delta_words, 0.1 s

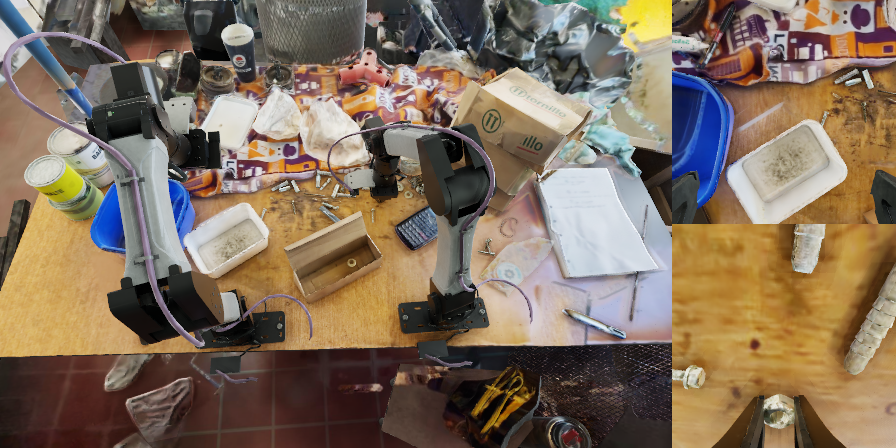R 118 861 523, 1 100 0, -5 0 100, 14. L -280 581 440, -2 89 45, 100 -2 8, 90. Camera 874, 0 89 45, 100 0 0

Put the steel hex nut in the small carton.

R close 4 L right 0
